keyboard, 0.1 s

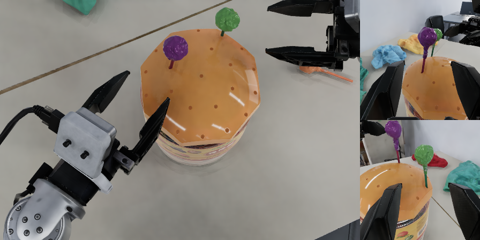R 113 578 267, -99 8 9, 9 0 100, 47. L -40 552 181, 57 6 82, 82 1 -57, 47. Camera 824, 0 96 26, 100 0 0

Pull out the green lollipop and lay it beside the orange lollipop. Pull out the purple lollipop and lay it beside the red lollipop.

R> d1 f1 L> a1 f1
